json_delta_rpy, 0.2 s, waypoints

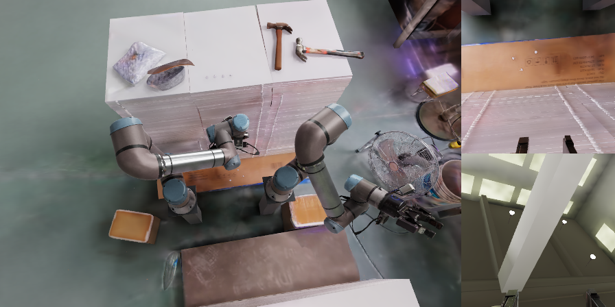R -333 -644 1205, -72 -50 47, 35 -86 -38, 62. L 277 -56 793, 21 5 -98, 6 100 6, 33. Camera -340 44 2097, 38 -5 -92, -12 -99 0

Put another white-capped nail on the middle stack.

{"right": {"position": {"x": 0.1, "y": 0.1, "z": 0.0}, "rotation": {"roll": 0.1, "pitch": -0.1, "yaw": -0.1}}, "left": {"position": {"x": -9.4, "y": 5.7, "z": -111.9}, "rotation": {"roll": 0.7, "pitch": 2.7, "yaw": -1.0}}}
